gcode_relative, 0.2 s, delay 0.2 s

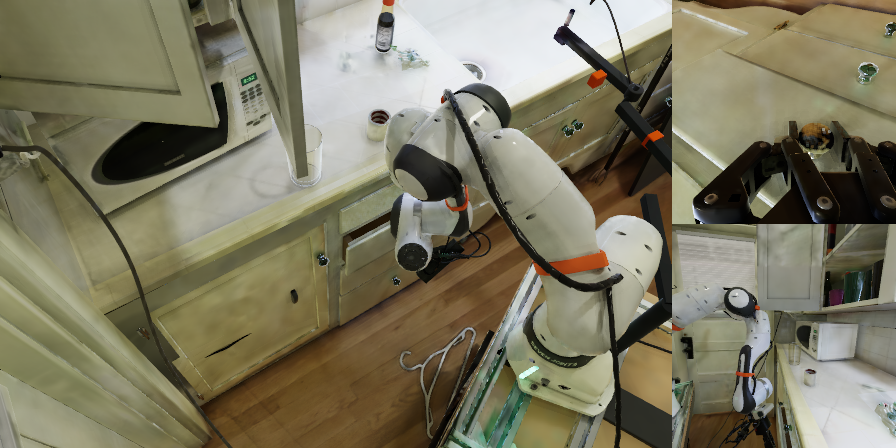R 387 -255 -294, 19 -65 -74, 36 74 -56, 32. Camera 166 532 1011, 28 -44 -85, -84 -54 0

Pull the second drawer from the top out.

G91 G1 X-36.5 Y18.4 Z-0.1 A1.3 B3.1 C-2.6 S0.2
